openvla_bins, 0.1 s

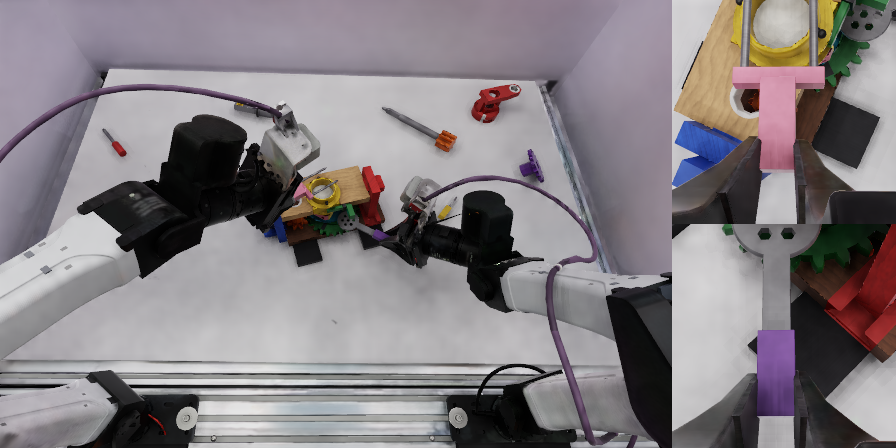R 95 26 713, -82 -23 53, 48 -78 41, 15. L -77 -43 594, 56 -24 79, 64 73 -23, 15. Camera 704, 3 -46 -89

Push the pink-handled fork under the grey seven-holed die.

128 128 128 128 128 128 0 126 136 126 129 128 122 0
